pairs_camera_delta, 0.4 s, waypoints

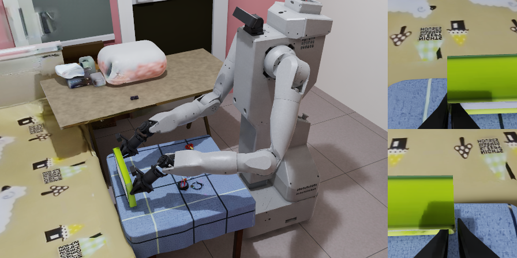R -379 145 1946, -70 69 17, -34 -53 77, 12. L -283 290 1726, -76 64 11, -33 -53 78, 3. Camera 1322, 0 -83 -56

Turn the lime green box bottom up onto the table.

R: position x=+2 y=+1 z=+0 rotation rx=-0.3 ry=+0.3 rz=-0.2 grip=-11 | L: position x=+3 y=+3 z=+3 rotation rx=-0.2 ry=+0.3 rz=+0.0 grip=-2
